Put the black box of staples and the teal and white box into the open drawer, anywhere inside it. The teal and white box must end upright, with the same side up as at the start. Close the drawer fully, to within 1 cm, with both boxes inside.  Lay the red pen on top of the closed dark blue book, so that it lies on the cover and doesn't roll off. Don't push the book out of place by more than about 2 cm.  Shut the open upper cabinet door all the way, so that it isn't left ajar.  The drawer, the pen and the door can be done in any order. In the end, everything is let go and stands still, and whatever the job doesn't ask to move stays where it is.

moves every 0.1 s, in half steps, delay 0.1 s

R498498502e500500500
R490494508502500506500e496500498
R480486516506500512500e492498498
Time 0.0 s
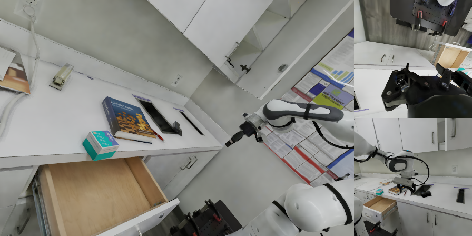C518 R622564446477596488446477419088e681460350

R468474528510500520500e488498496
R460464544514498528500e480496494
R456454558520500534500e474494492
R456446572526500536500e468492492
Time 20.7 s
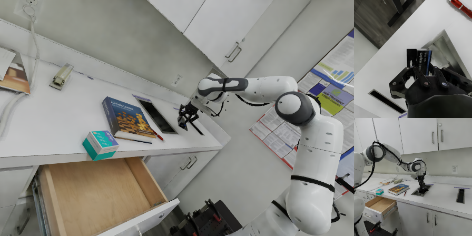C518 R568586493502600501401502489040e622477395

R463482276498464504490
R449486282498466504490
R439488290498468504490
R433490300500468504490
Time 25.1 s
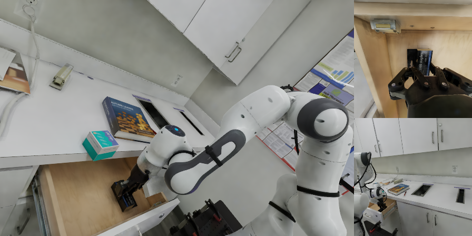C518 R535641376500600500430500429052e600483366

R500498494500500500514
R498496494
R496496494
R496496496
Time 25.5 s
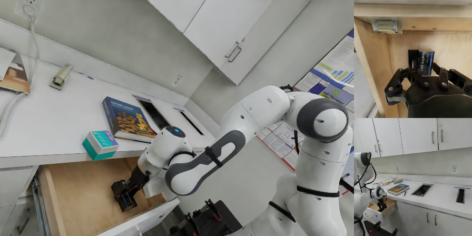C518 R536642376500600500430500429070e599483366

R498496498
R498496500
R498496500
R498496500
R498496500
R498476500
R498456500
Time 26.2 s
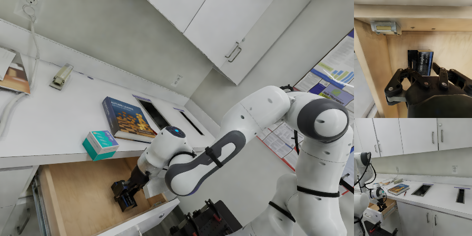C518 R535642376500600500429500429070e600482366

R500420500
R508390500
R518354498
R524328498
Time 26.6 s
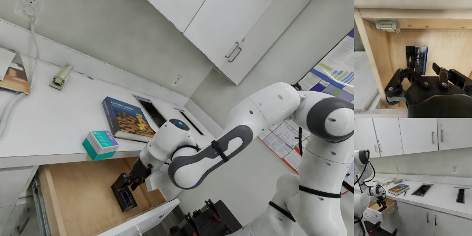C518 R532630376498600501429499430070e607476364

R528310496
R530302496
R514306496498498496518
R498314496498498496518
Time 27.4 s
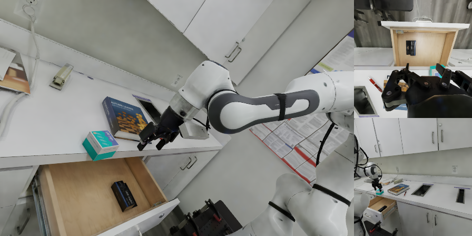C518 R524581375496600500431497428088e631462361

R340510496500476490500
R352526500500478490500
R382528504500480490500
R410522506500484492500
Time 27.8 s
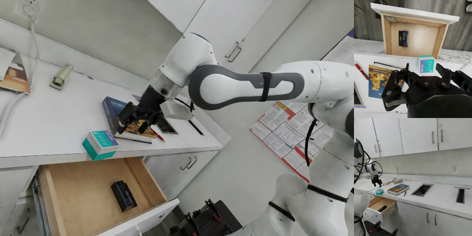C518 R501578373497600500438498421088e617469361

R444514506500488492500
R468510506500490494500
R486508506500492494500
R496508506500492494500
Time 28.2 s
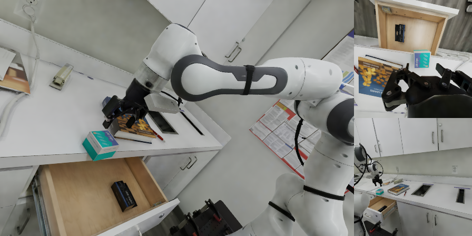C518 R494579373497600500440498420088e609473362

R500508506500492494500
R500510506500492494500
R498510506500494494500
R498508506
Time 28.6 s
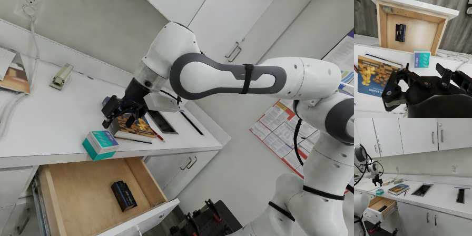C518 R494579373499600500442499419088e609474362

R498504506
R498502506
R500498506
R502498502
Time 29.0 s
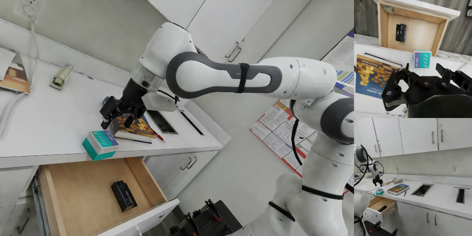C518 R494580373500600499443500418088e607475362

R504498500
R504498500
R504498500
R504498500
R504498500
R504498500
hold
R504498500
R504498500
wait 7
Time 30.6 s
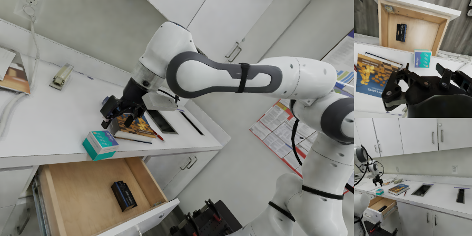C518 R494580374500600500443500418088e607475363

hold
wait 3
R490520496
R482538492
R478558488
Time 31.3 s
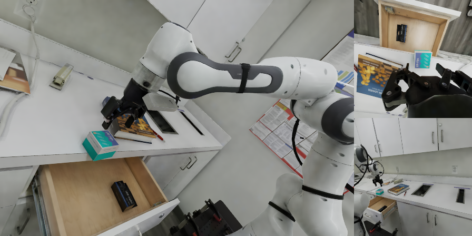C518 R495581373501600500443500418088e607476362

R472572488
R470578488
R470578492
R472572496
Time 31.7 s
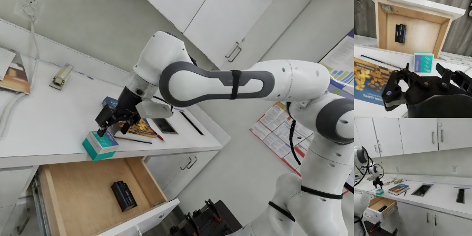C518 R494589372502600500443501418088e604478362

R476566498
R478558498
R478552498
R480538498
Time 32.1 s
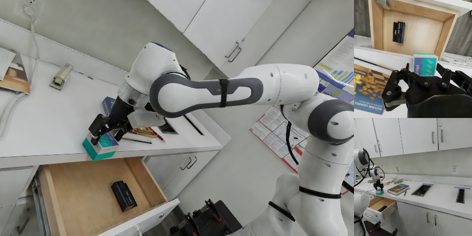C518 R494597372503600500443501418088e601481363

R480526498
R480516498500500506460
R480512498500500506460
R480512498500500506460
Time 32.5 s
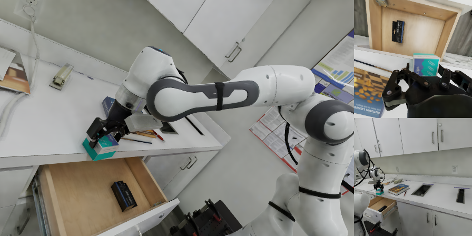C518 R493599372502600500443501418076e600482363

R486512498500500504460
R490512498500500502460
R490512498500500502460
R490512498500500502460
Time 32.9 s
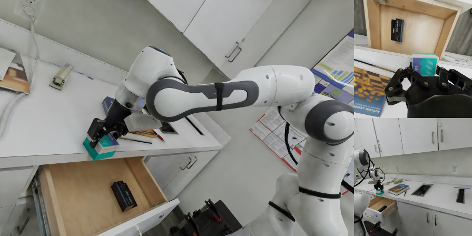C518 R492599372501600500443500418070e600482363

R490512498
R492512498
R492512498
R492512498
R494494498
R494474498
R496446498
R498418498
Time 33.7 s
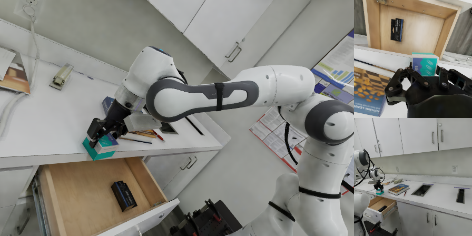C518 R492598372500600500443500418070e601481362

R504410500
R512410500
R518432500
R518454500
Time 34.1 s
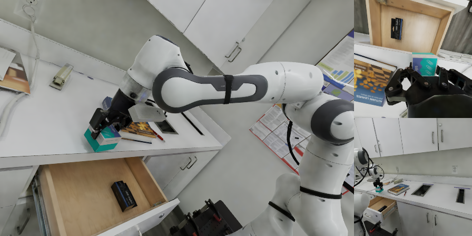C518 R490589372497600500443499418070e603479362

R516472500500500494490
R516480500498500494490
R516482500498500494490
R516482500498500494490
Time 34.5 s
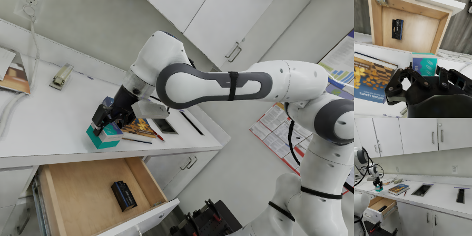C518 R490587372498600500443499418070e604478362

R512482500
R506482498
R502488496
R500494496
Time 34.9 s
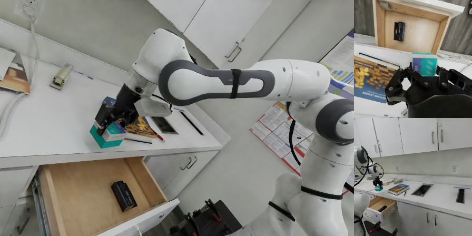C518 R492585372500600500443500418070e605478362

hold
R500504500
R498504500
R498504502
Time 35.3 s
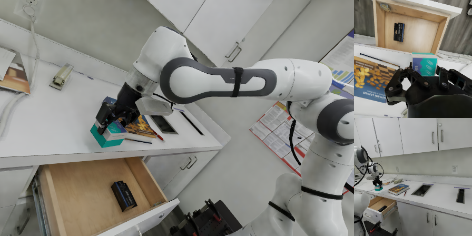C518 R492584372500600500442500418070e605477362

R498504500
R498504500
R498504500
R498504500
R498504500
R498504500
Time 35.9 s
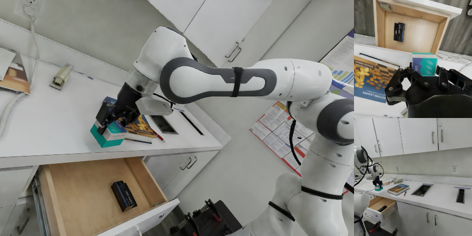C518 R492585372500600499443500418070e605477362

R498504502
hold
hold
hold
hold
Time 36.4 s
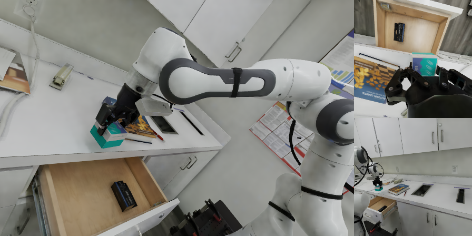C518 R492585372501600499443500418070e605477361

hold
R510500484500504502490
R524502466500508500490
R550506436502516500490
R574508412502522502490
R592524398502528502490
R606538394502532504490
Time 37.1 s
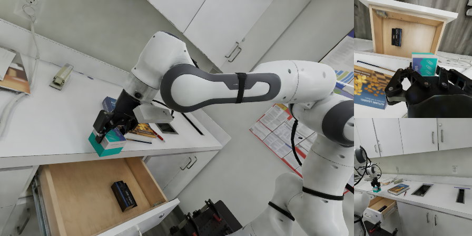C518 R496588363502600499439500421070e606476359

R592568420502526504490
R576592448502518504490
R552610478502512504490
R532622496502510502490
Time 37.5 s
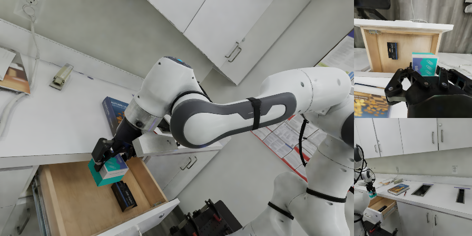C518 R508600350501600499432500427070e609474355

R516628502502508502490
R506634500502506502490
R500632498502506504490
R498628496500506504490
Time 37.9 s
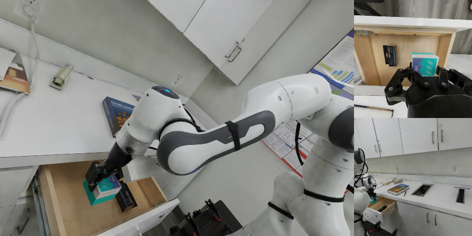C518 R510619351502600500431501427070e602480354

R496604496500506504490
R494580494500506502490
R490554494
R488534494
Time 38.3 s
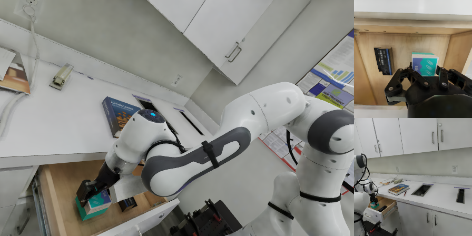C518 R511634351502600499430501428070e595487354

R488526494
R492524494
R494518494
R496512492
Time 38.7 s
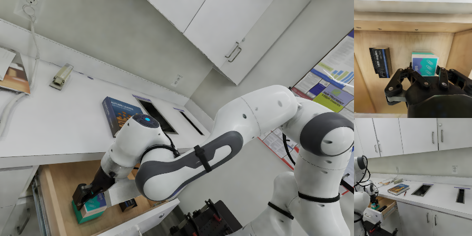C518 R510637351502600499430501428070e593490354

R496506492
R494502492
R496502494
R496502494
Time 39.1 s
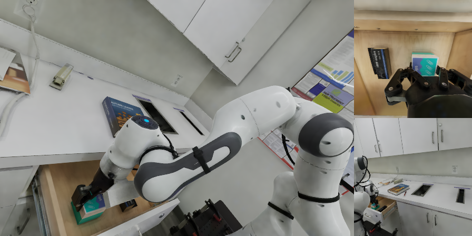C518 R510638351502600499430501428070e593491353

R498502496
R500502496
R502502496
R502502498
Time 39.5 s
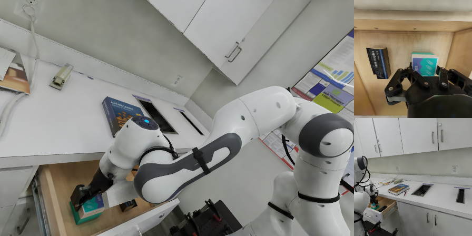C518 R509638350501600500430500429070e593491353

R504502498
R504502500
R504502500
R504502500500498500518
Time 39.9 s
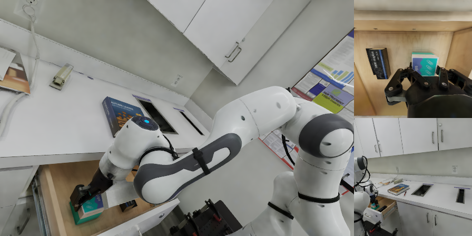C518 R509638350500600500429500429070e593491353

R504502500500498500518
R504502500500498500518
R504502500500498500513
hold
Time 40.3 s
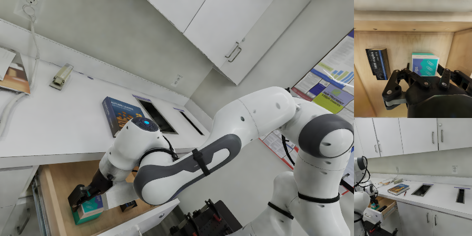C518 R510639350500600500429500429088e593491353

R500496502
R498494502
R498494502
R498494502
R498494502
R498494502
R500494502
R500474502
R500454502
R502416502
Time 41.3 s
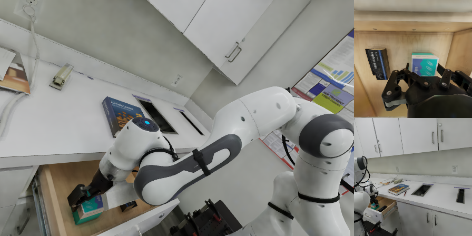C518 R509637350500600500429499429088e593490353

R510386502
R522356502
R534338498
R582362478504500494460
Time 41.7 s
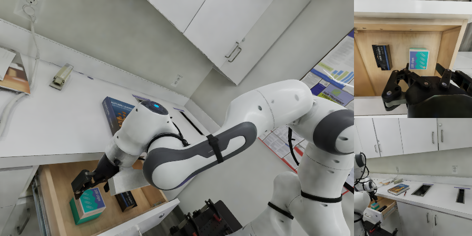C518 R506619350498600499429498429088e601481353

R628394456508500492460
R674442436510500492460
R700474425514502492460
R708492425514502494460
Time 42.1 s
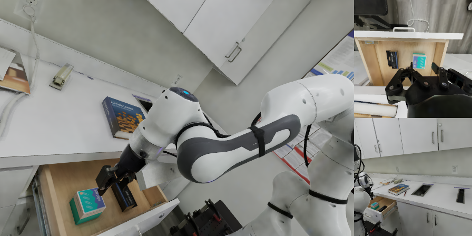C518 R523607342501600503431502428055e616470351

R704496429514504498460
R668526448514504502460
R634556464516504506465
R578588486516504508475
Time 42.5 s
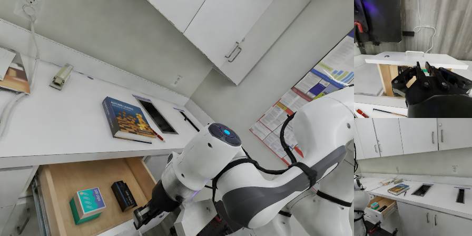C518 R549610332502599511431509428015e626464348

R536610500516504508485
R494594520514504508495
R466574534514502510500
R452546536512502510500
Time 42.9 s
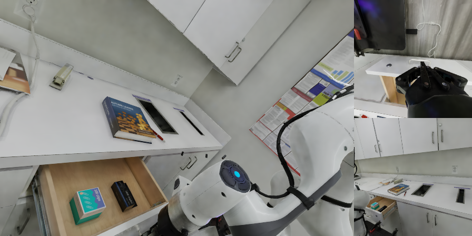C518 R555622333498598518431512428000e623466345

R448524534510502510500
R450512528510502508500
R452508526510502508500
R450508530510502510500
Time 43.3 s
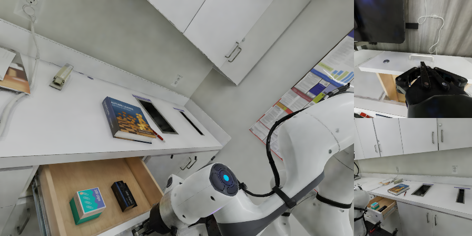C518 R549624338495598522431512428000e619468343

R446510538512502512500
R422510560514502516500
R400510582518500520500
R380510602522500522500
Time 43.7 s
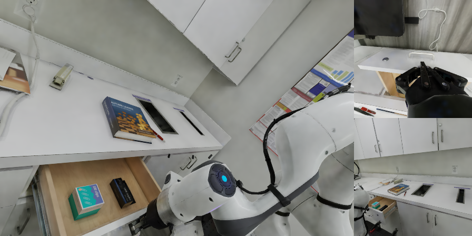C518 R544624343490596526431512428000e617470342

R368508614524500524500
R362508618526500526500
R362506618528500526500
R368506612528498526500
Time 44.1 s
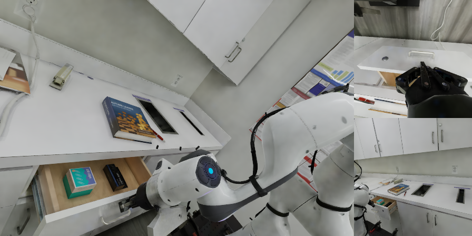C518 R530624358479592535431511429000e611475338

R374506606526498524500
R388506590522498518500
R402506578518498514500
R418506560512498510500
